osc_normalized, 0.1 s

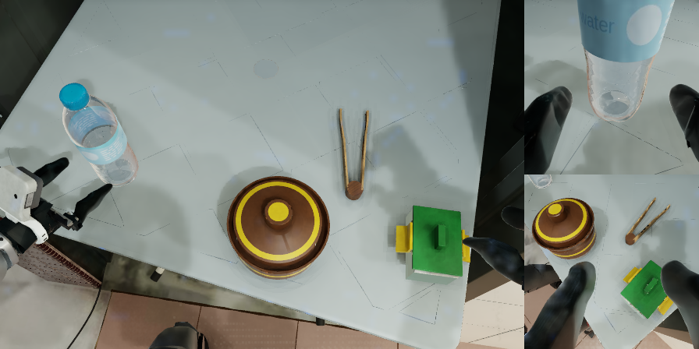R 261 -246 244, 59 54 -60, 63 -78 -8, 44. L 346 258 77, 86 -42 -28, -43 -90 3, 70. Camera 88 -32 681, 43 5 -90, 11 -99 0

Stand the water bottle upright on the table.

[0.000, 0.000, 0.000, 0.000, 0.000, 0.000, -0.26, -0.026, 0.014, 0.059, 0.000, 0.000, 0.000, -1.00]
